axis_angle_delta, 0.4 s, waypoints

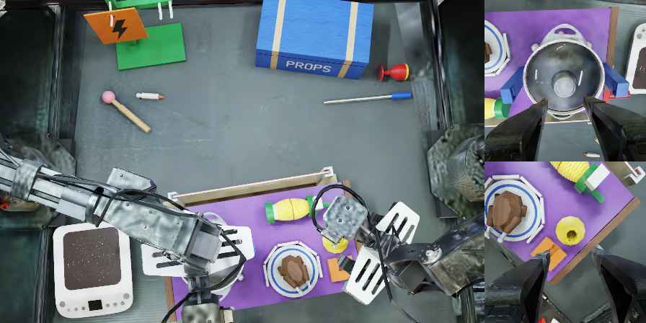R -148 -162 204, 17 27 -95, 80 -59 -2, 45. L -157 74 233, -12 -2 -99, -14 99 0, 39. Camera -163 12 949, 21 1 -98, -2 -100 -1

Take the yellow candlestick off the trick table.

right position: 1.0 1.2 -4.1; rotation: -0.43 -0.82 0.37 0.6; gripper: 4.4
left position: 0.0 0.0 0.0; gripper: 4.0
